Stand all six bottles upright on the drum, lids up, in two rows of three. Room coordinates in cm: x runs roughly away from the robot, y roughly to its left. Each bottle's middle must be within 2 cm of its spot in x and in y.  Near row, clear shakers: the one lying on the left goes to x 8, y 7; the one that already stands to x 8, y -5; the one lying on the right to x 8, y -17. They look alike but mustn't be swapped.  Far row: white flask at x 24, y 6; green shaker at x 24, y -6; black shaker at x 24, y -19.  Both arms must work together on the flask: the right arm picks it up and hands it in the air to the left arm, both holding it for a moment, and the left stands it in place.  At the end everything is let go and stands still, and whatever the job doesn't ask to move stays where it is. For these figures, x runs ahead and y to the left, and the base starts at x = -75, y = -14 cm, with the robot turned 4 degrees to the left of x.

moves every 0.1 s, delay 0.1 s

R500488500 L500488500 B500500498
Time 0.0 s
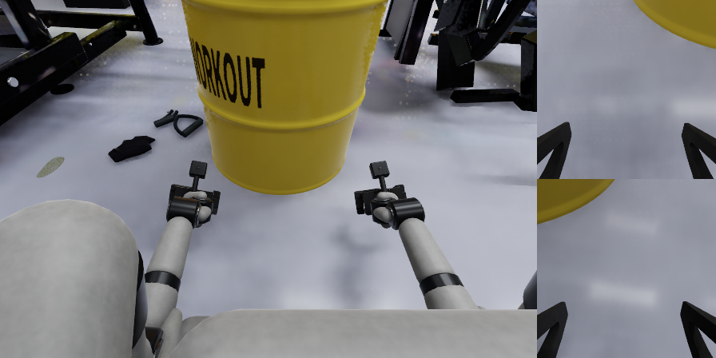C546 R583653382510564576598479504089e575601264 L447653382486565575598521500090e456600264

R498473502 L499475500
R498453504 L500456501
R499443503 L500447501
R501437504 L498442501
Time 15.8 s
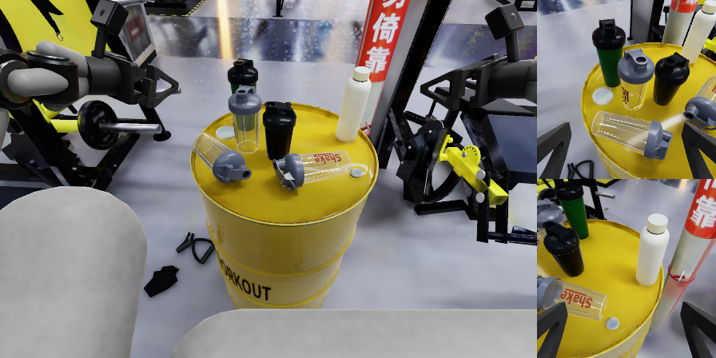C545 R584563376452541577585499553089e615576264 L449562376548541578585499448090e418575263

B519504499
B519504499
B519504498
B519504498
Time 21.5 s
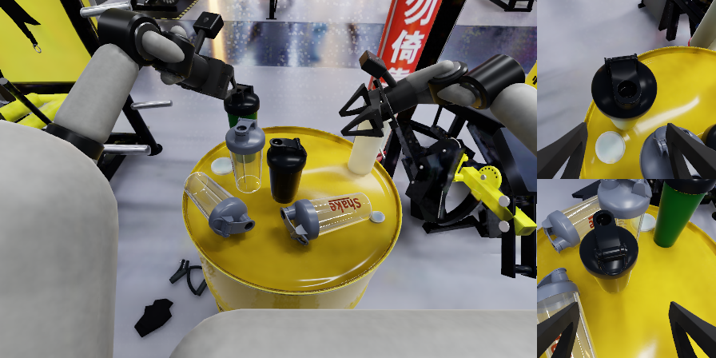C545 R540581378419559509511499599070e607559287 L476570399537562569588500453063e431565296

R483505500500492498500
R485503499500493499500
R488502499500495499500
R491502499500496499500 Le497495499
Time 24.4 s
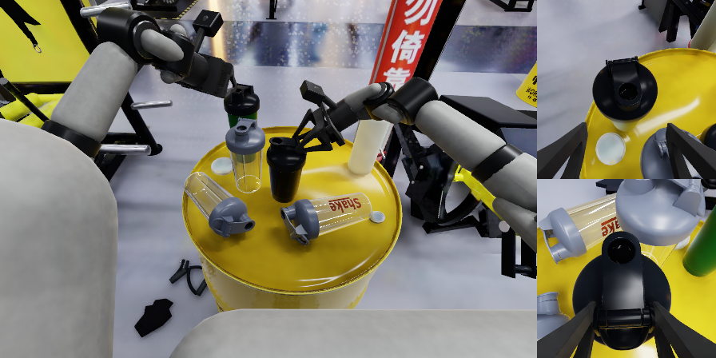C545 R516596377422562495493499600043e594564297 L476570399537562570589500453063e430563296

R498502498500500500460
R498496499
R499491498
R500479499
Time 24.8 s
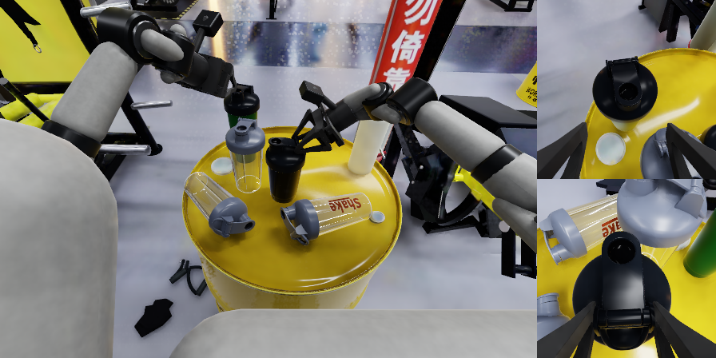C545 R516596376422562495493499600043e594564297 L476570399537562570589500454063e430563296

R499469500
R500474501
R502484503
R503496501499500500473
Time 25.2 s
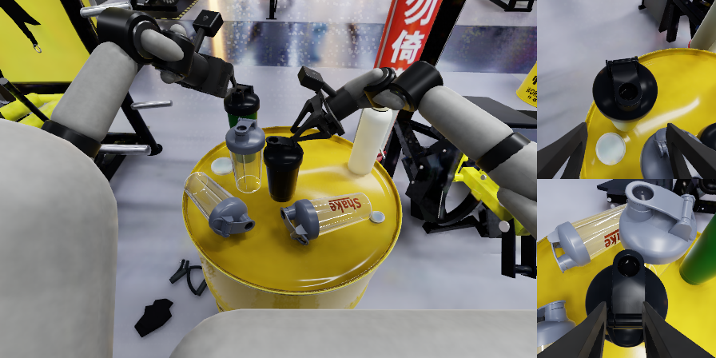C545 R515588376422562495493498600018e595561298 L476570399537562570589500454063e430563296

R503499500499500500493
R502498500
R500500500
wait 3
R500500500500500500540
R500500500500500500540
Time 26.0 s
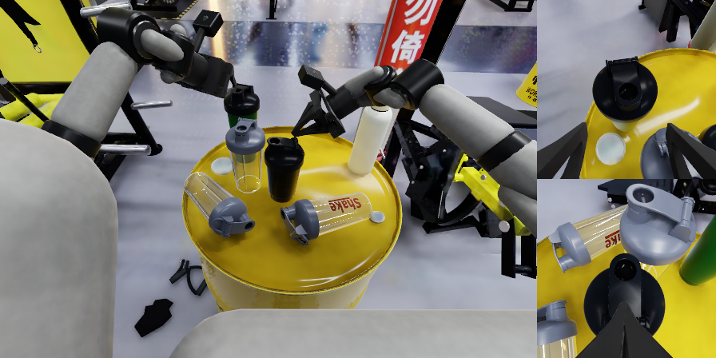C545 R513587373422562494491498600004e594560295 L474569395536562570589500454063e429563292

R500499500500500500540
R501499500500500500538
R500500500500500500525
R500500500500500500512
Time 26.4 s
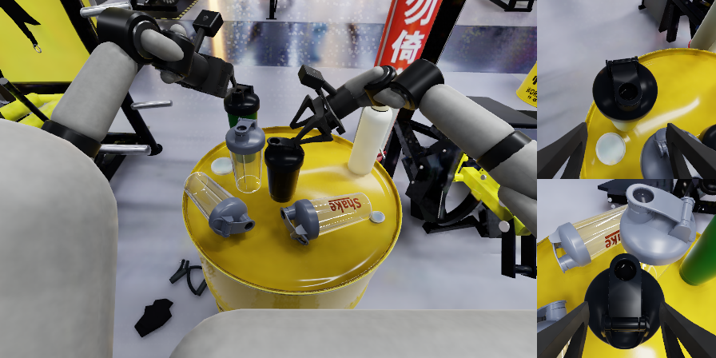C545 R513587373422562494491498600060e594560295 L474569395536562570589500454063e429563292

hold
hold
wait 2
R500506500
R500511501
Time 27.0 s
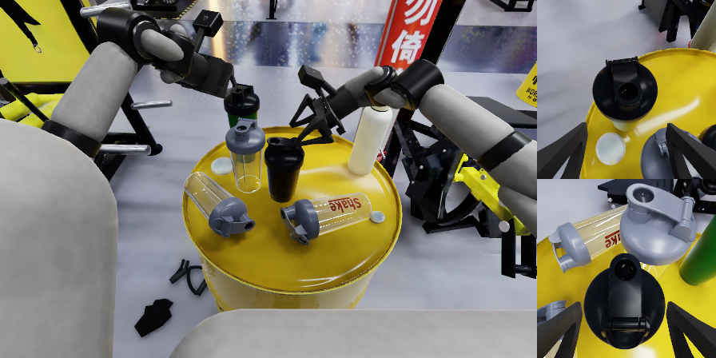C545 R513587373422562494491499600066e594560295 L474569395536562570589500454063e429563292

R500512501
R500511500500501499500
R497508500
R498507500
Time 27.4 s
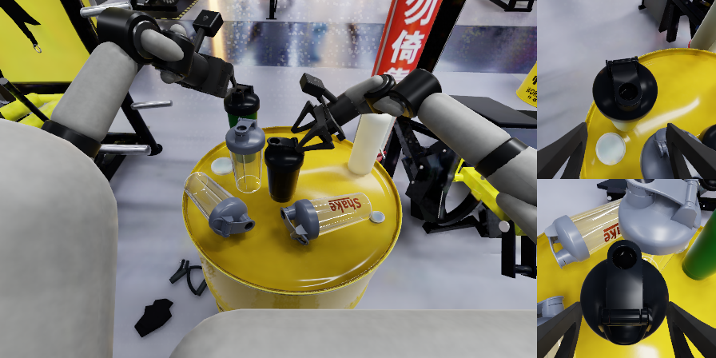C545 R515592373422562494492500600066e594562295 L474569395536562570589500454063e429563292

R498507500500500500500
R498505500
R497505500
R497505501
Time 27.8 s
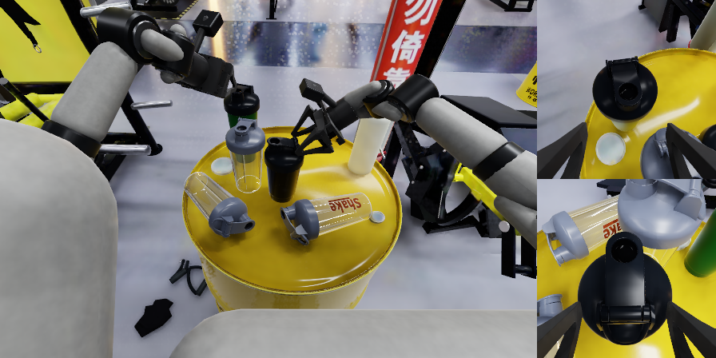C545 R515594373422562494493500600066e594563294 L474569395536562570589500454063e429563292

R497504500500500500460
R498502500500501500460
R497500500501500500460
R498500500500500500460
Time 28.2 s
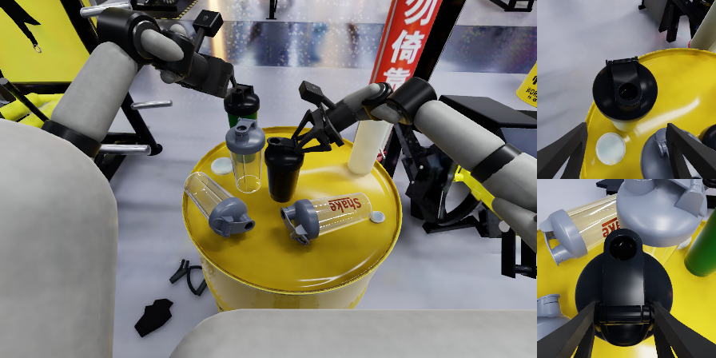C545 R515595373422562494493500600043e594563294 L474569395536562570589500454063e429563292

R498500500500500500460
R497499499501500500460
R498499499
hold
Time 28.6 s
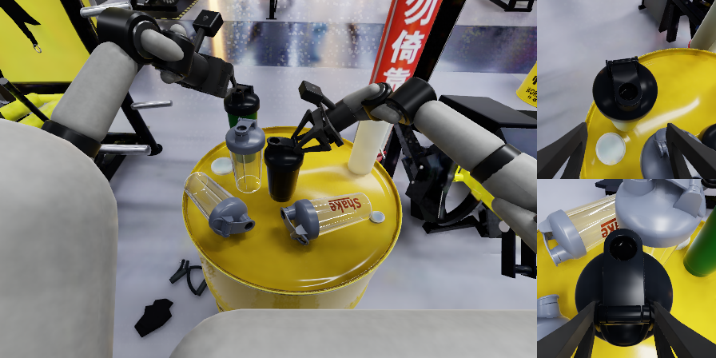C545 R514595373422562495493500600043e594563294 L474569395536562570589500454063e429563292

hold
hold
R500495500
R500490500
R500478500
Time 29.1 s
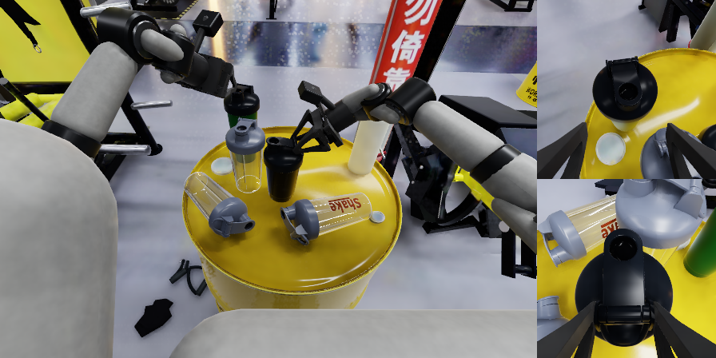C545 R514595373422562495494500600043e594563294 L474569395536562570589500454063e429563292

R500467501
R499472501
R501483503
R502492502
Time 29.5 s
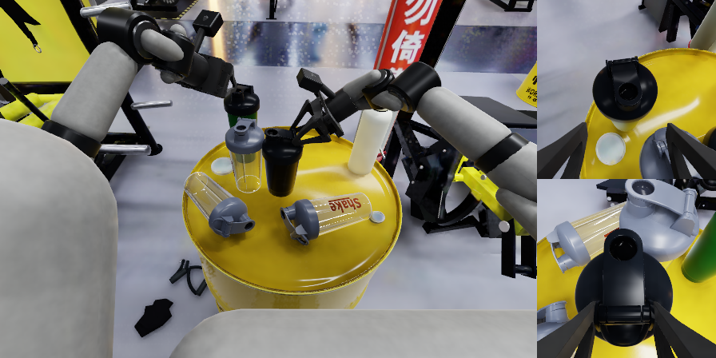C545 R513589373422563495493500600043e594560295 L474569395536562570589500454063e429563292

R502493501
R502494501
R501495501
R500496501
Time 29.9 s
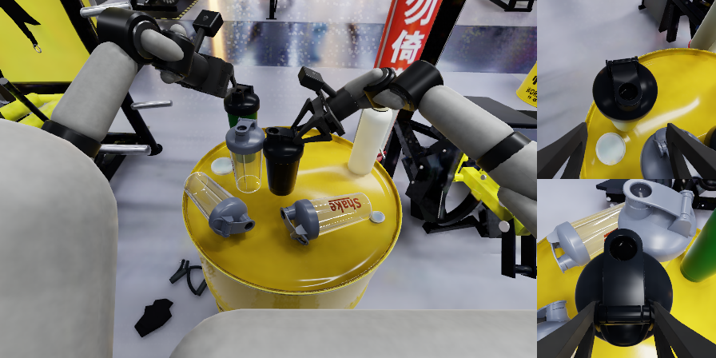C545 R514588373422562495494500600043e594560295 L474569395536562570589500454063e429563292

R500497500
R500497500
R500498500
hold
hold
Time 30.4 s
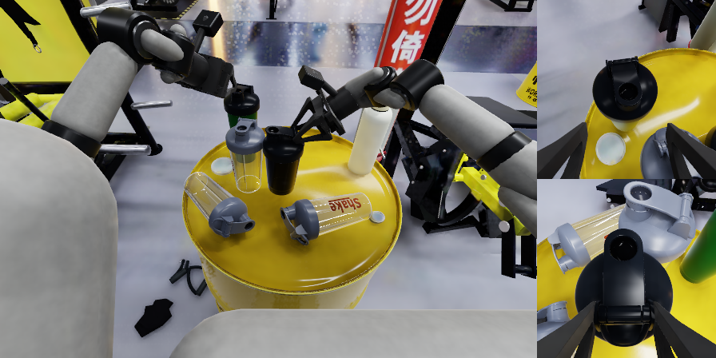C545 R514587373422562495493500600043e595560295 L474569395536562570589500454063e429563292

R508497502500503500490
R515495503500505500490
R527494505500510500490
R534496505500513500490
R538503504499514499490
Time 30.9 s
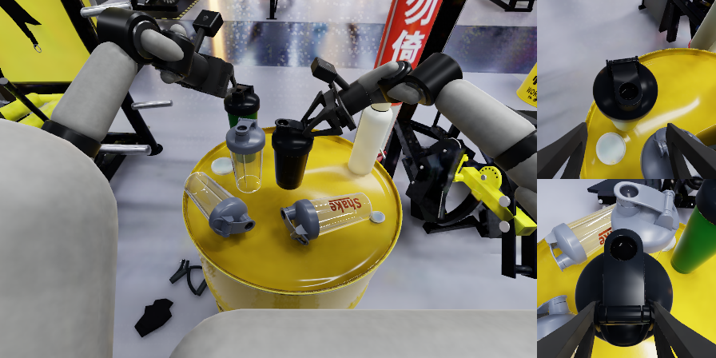C545 R521584374421561502502499600043e599559292 L474569395536562570589500454063e429563292

R538509504499514499490
R531510503499511500490
R531509503500512500490
R534507504500515500490
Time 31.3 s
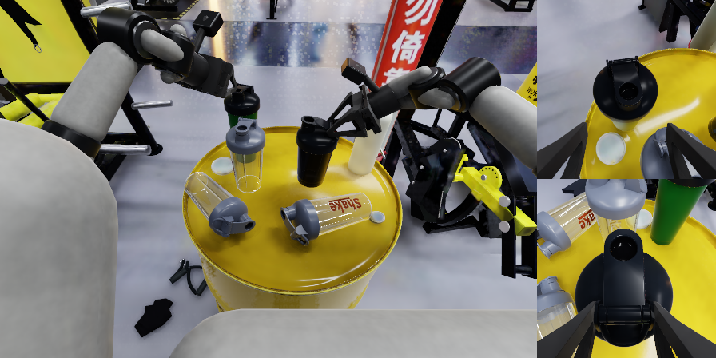C545 R535585376423562516520500598043e606559285 L474569395536562570589500454063e429563292

R525506503499511499490
R525504503499511499490
R527499504500514500490
R522499504500511499490
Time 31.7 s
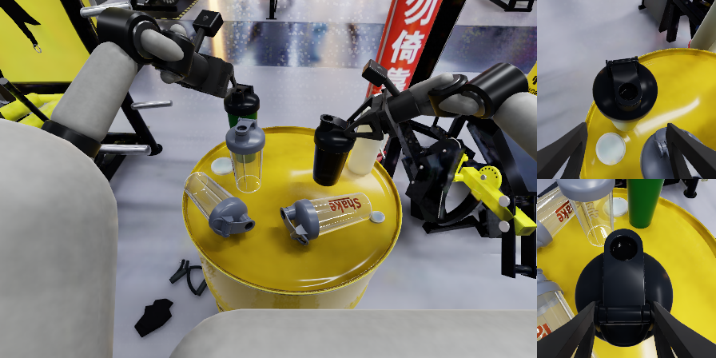C545 R545585377427561529536500593043e610559280 L474569395536562570589500454063e429563292

R517511502499508499490
R514515501500507501490
R515516502500508500490
R509516501499505500490
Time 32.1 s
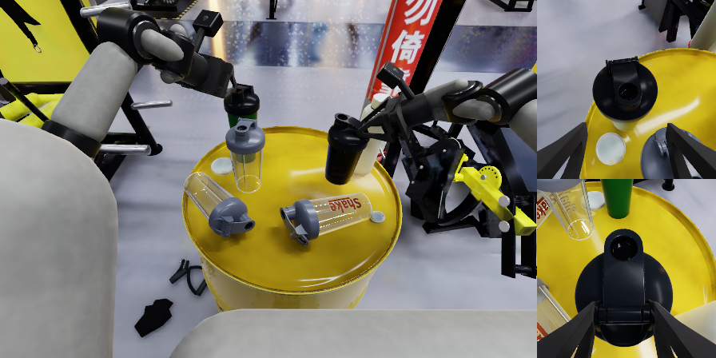C545 R553588379431562538548500588043e612561276 L474569395536562570589500454063e429563292

R502513499
R501511500
R501510501
R501511501
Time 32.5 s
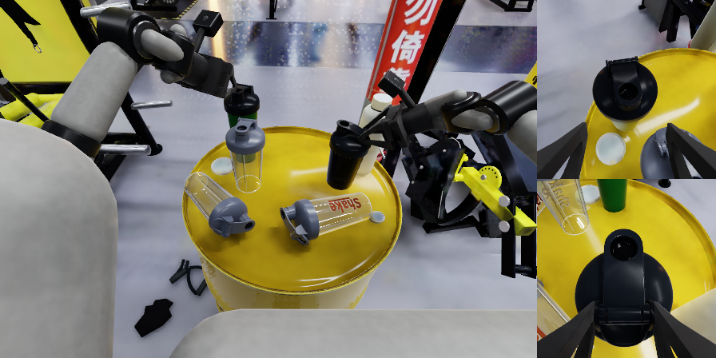C545 R554591378431562539549500587043e612562275 L474569395536562570589500454063e429563292

R502510502
R501511501
R500511501
R499509500
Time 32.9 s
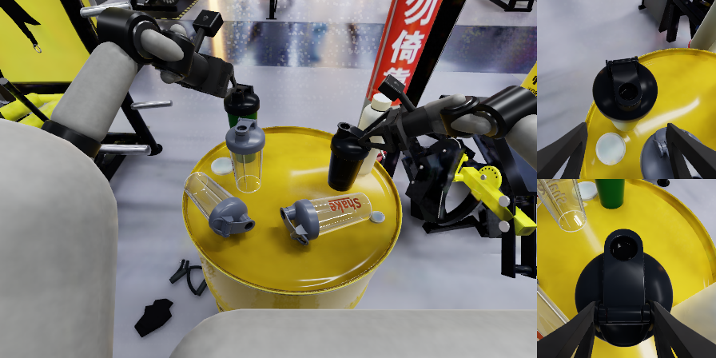C545 R555594379432562539550500587043e612563275 L474569395536562570589500454063e429563292

R499506500
R499504501
R499504501
R499504501
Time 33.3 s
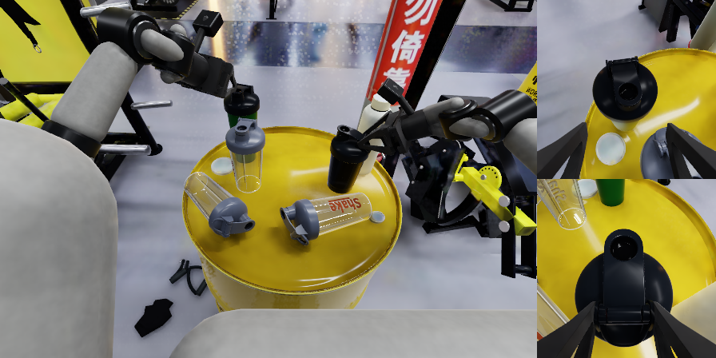C545 R555595378432562539550500587043e611564274 L474569395536562570589500454063e429563292

R500503500
R500503500
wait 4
R501501500500500499529 L503504505
R501500500500500499529 L506509510
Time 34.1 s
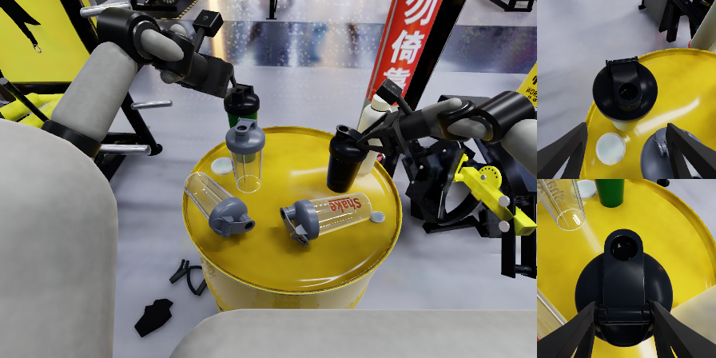C545 R554595379432562539550500587043e611564274 L474569396536562570589500455063e430563292

R506496497500501500526 L510514516
R510488494501500500508 L513515519
R517481490 L513514519
R521476487 L513513518
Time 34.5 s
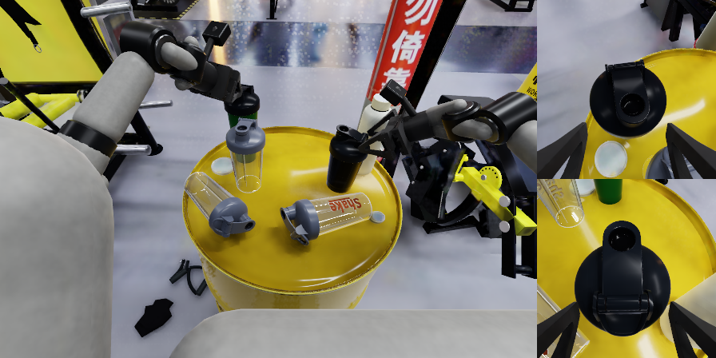C545 R557594378433562540551500586070e613563273 L477576402535562570589500455063e433562295

R522477485 L511509515
R520480484 L509506511
R510489489 L506501506
R506492492 L505500504
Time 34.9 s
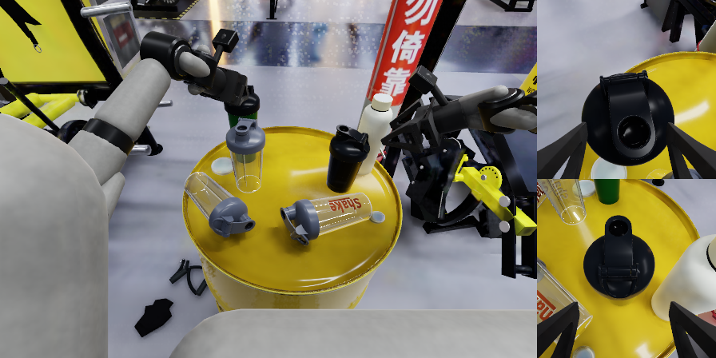C545 R567586373433562541552499586070e617557267 L480580407535562570589500455063e436562297

R505490491 L505501504
R504490494 L503501502499500500460
R499494496 L503499500499501500460
R496497497 L503498500500501500460
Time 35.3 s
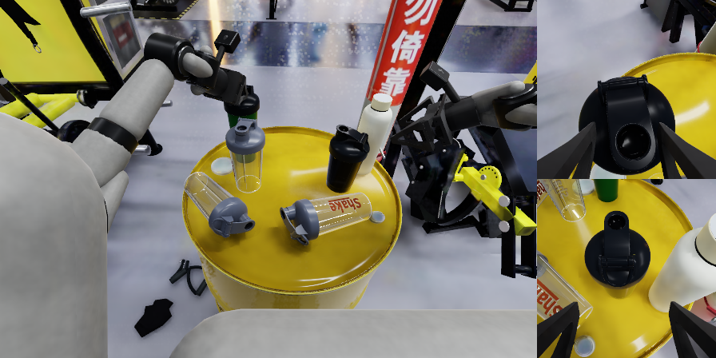C545 R569584372434562541552499586070e619555265 L481581409535562570589500455042e437561298

R496497497 L502499500500500500467
R497495498 L501499500500500500468
R497495498 L502499500500500499468
R498496498 L501494500
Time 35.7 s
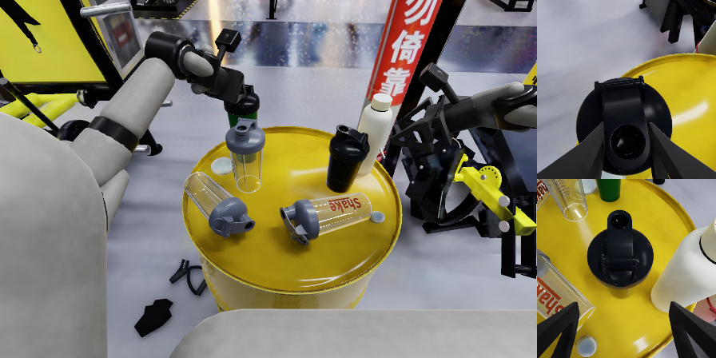C545 R569584371433562540551499586070e619555265 L481581409536562570589500455034e438561298

R499497499 L501489500
R500498500 L500485500
L500482501
L500483502
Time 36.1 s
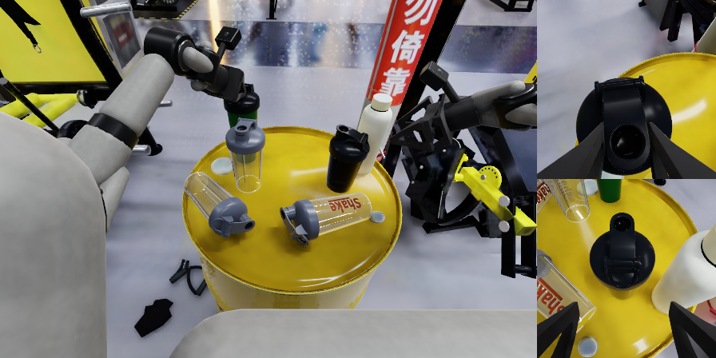C545 R569584371433562540550499586070e619555265 L481579408536563569589499455034e438560299

L499486502
L500487501
L499486501
L499486501
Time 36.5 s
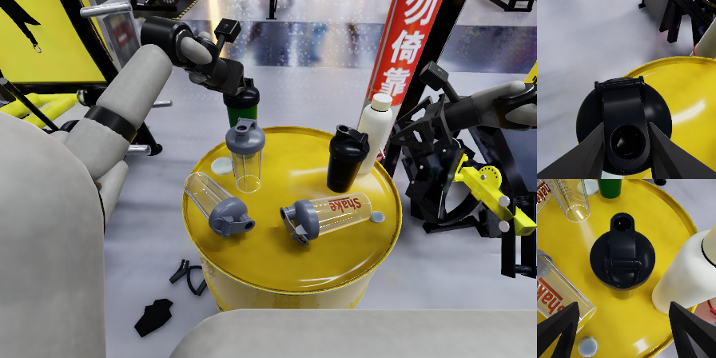C545 R568584371433562540550499586070e619555265 L481576408536563569589499455034e438559300

L500488501
L500492501
L500494501
L500494501
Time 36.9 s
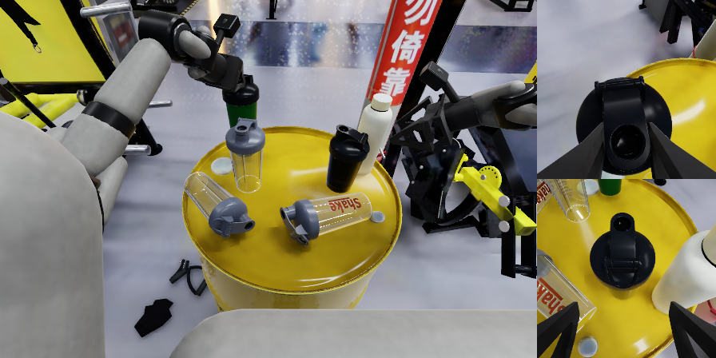C545 R568584371433562540550499586070e619555265 L481574408536563569589499455034e438558300

L500494501
L500495501
L500495501
L500497500
L500498500
hold
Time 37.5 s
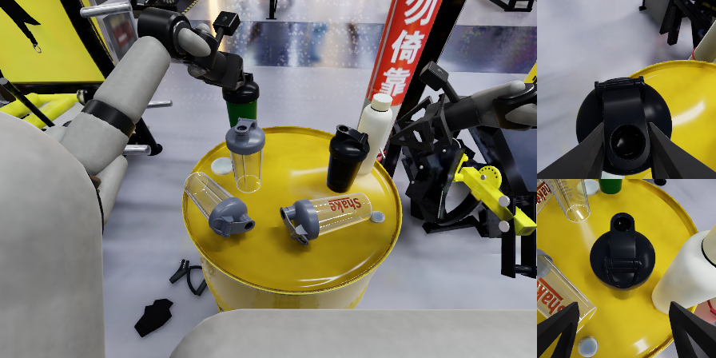C545 R568584371433562540550499586070e619555265 L481573409536562570589499455033e438558300

hold
R499500498500498498520 L508497500500503500490
R498501496500496495520 L516494500500505500490
R498503492500494491512 L528492497500508500490
R498502490500492489500 L535493495500510501490
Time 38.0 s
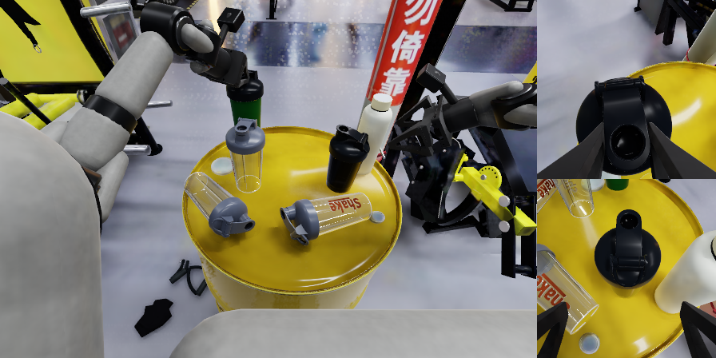C545 R568585369433565537547498588089e619554265 L485570408539562568587499451033e439556301

R499500494500495492500 L524497496500507501490
R499502494500495492500 L521498492500508500490
R499505491501493489500 L524500486500511500490
R498504490501493489500 L527501485501512500490
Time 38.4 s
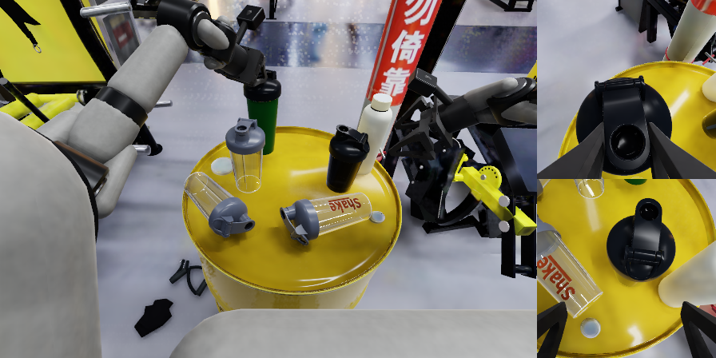C545 R566586366439573531538493592089e620549265 L496570405546563562581499441033e440554302

R498504490501493489500 L526499480501512500490
R498507489501492487500 L523499475501513500490
R497507489501492489500 L518500477501511500490
R496506491501493489500 L516503474500511500490
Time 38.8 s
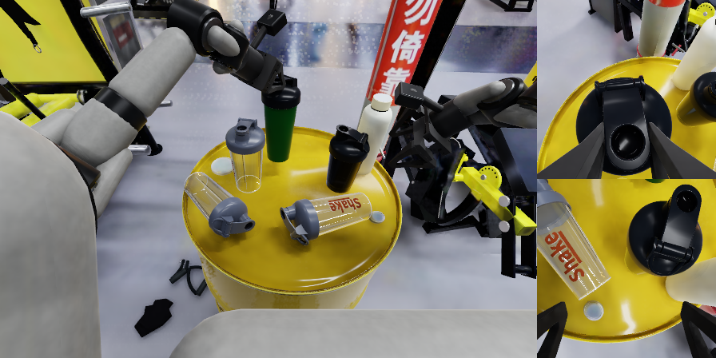C545 R564589361447581525525487596089e621545265 L507569397556562554569500428033e438553301

R496508490501493488500 L517503469499512500490
R495507490501493489500 L516503470499512500490
R494509490502492488500 L513513473500510500490
R492513488502491486500e498493504 L511522473500509500490
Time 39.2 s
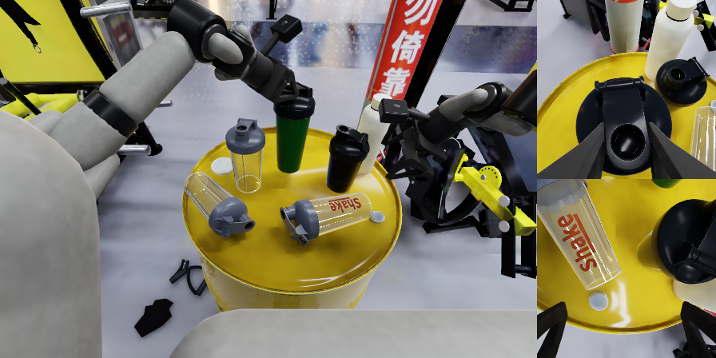C545 R562593357458588521512482598089e620543266 L513569386564562545557500418033e434553298

R492509491501493491500e498492504 L506520481499506500490
R490507494503493490500 L501523491498503500490
R487511494505491486500 L499522499
R477518488502488487500 L500519498
